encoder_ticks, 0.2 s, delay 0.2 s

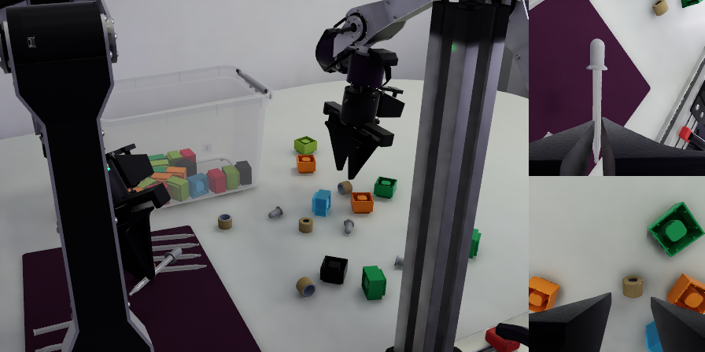R joints 8 126 95 -57 -8 97, 415 -211 48, -1 14 -99, -100 0 1, 34. L joints -8 110 73 -75 20 49, 244 195 82, -40 -28 -87, -70 -52 49, 5. Camera -355 355 518, 79 -42 -46, -47 -88 0
2133,3487,3130,1397,1956,3155,34,1960,3305,2881,1200,2273,2600,5

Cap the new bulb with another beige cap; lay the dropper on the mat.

2134,3503,3094,1450,1956,3151,35,1960,3305,2881,1200,2273,2600,0
